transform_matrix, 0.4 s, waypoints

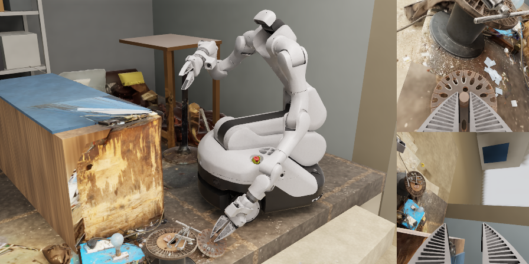R 447 47 715, 61 72 -34, 22 26 94, 64. L 403 387 74, 62 -13 -78, 37 -82 44, 17. Base. Camera 943 1819 1133, -29 -89 -34, -95 31 0
right matrix: -0.765 0.216 0.607 0.447 0.644 0.259 0.720 0.047 -0.002 0.941 -0.337 0.715; gripper: 0.064
left matrix: 0.693 0.374 0.616 0.403 0.559 -0.818 -0.132 0.387 0.455 0.436 -0.777 0.074; gripper: 0.017
base: 0.000 0.000 0.000

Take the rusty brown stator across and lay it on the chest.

right matrix: -0.764 0.216 0.608 0.447 0.645 0.257 0.720 0.047 -0.001 0.942 -0.336 0.715
left matrix: 0.700 0.377 0.607 0.398 0.553 -0.824 -0.126 0.391 0.452 0.424 -0.785 0.084; gripper: 0.000
